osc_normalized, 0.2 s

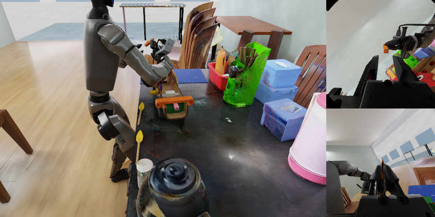R 223 67 264, -6 87 48, 83 31 -46, 4. L 180 120 219, 55 -59 59, -7 -74 -67, 32. Camera -124 -886 519, 33 78 -54, 92 -39 0

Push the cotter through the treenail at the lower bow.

[0.000, 0.000, 0.000, 0.000, 0.000, 0.000, 1.00, 0.025, -0.027, 0.020, 0.047, 0.023, -0.032, 0.22]
